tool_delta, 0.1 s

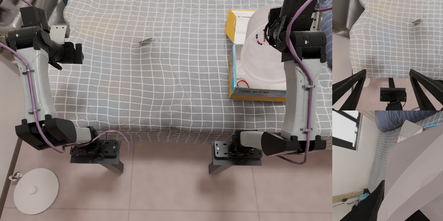R 350 506 527, 27 49 83, 22 80 -55, 10. L -355 643 486, 0 89 46, 100 0 1, 90. Camera 1470, 0 92 39, 100 0 0

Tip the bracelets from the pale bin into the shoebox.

R511473488515503505490 L500500500
